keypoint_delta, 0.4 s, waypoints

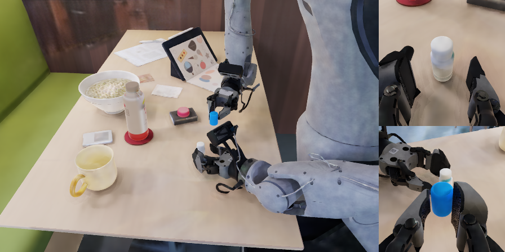R 72 491 701, -42 9 -90, -91 1 42, 24. L 40 554 609, -67 22 71, 73 0 68, 54. Camera 591, 0 60 80, 100 0 0

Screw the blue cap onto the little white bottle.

R500500500478501511521500491 L494500507490502490510502509
